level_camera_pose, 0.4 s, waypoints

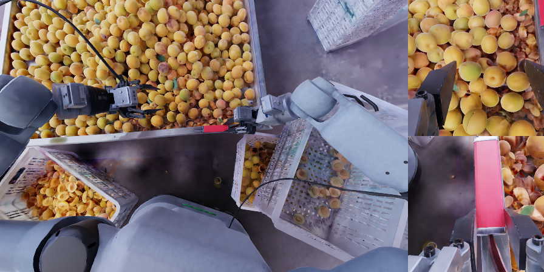R 77 669 153, -63 77 -6, -7 1 100, 24. L -134 537 209, 71 65 28, 13 27 -96, 57. Camera 1146, 0 98 18, 100 0 0
R519667288437577494493501600024 L466634302571565528513527404057

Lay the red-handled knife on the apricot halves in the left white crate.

R507651296443582503491490599000 L466634302571565528513527404056
